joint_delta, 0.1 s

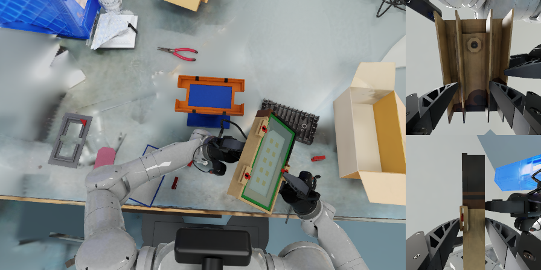R joints 34 39 -79 -123 116 38 68, 227 -172 320, 40 64 66, 25 62 -75, 44. L joints 47 -66 -13 -86 60 -46 68, 279 -113 344, -26 -61 75, -20 -73 -66, 72. Camera 99 18 1038, 31 2 -95, 5 -100 0

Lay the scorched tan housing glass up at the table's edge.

R500500500500500500500456 L499513517529531492553502
